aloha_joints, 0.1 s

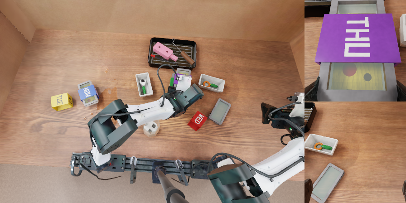R joints -61 63 61 -54 -45 -47, 220 -414 265, 81 -2 -59, -2 -100 0, 94. L joints -55 110 71 -14 -31 -38, 340 -88 107, 71 -14 -69, -14 -99 6, 70. Camera -19 39 858, 37 1 -93, 6 -100 1
[-0.966, 1.921, 1.248, -0.251, -0.533, -0.656, 0.74, -1.061, 1.095, 1.064, -0.949, -0.782, -0.821, 0.99]

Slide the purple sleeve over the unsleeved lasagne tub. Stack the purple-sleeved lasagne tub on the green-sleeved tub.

[-0.970, 1.943, 1.244, -0.240, -0.641, -0.658, 0.31, -1.081, 1.153, 1.117, -0.975, -0.811, -0.868, 1.00]
